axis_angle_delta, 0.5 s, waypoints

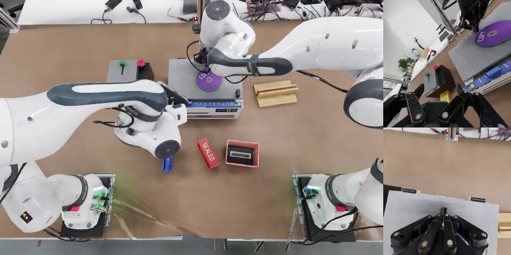R 555 -22 177, 20 3 -98, 12 -99 -1, 2. L 371 197 241, 80 25 -55, -23 -72 -66, 85. Camera -14 35 938, 32 2 -95, 0 -100 -2

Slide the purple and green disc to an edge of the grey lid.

right position: 0.1 0.0 -0.6; rotation: -0.97 -0.20 -0.10 0.6; gripper: 0.2
left position: -2.5 -7.4 0.4; rotation: 0.90 -0.27 -0.33 16.0; gripper: 4.2
